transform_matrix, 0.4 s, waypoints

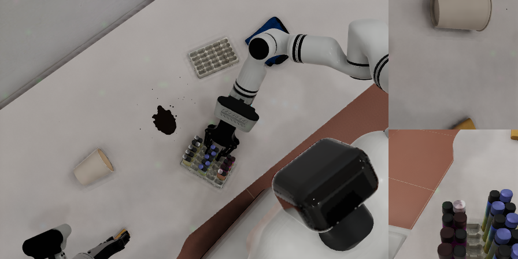R 261 -35 20, -16 63 -76, 97 25 0, 26. L 264 283 88, 8 -50 -86, -39 -81 43, 36. Camera 117 178 1203, 18 -18 -97, -70 -71 0
right matrix: -0.192 0.968 -0.164 0.261 0.737 0.253 0.627 -0.035 0.648 -0.001 -0.762 0.020; gripper: 0.026
left matrix: 0.918 -0.388 0.084 0.264 -0.298 -0.814 -0.499 0.283 0.262 0.433 -0.862 0.088; gripper: 0.036

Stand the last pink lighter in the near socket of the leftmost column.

right matrix: -0.196 0.967 -0.162 0.261 0.739 0.254 0.623 -0.035 0.644 0.002 -0.765 0.020
left matrix: 0.535 -0.843 0.048 0.272 -0.773 -0.512 -0.373 0.328 0.340 0.162 -0.926 0.080
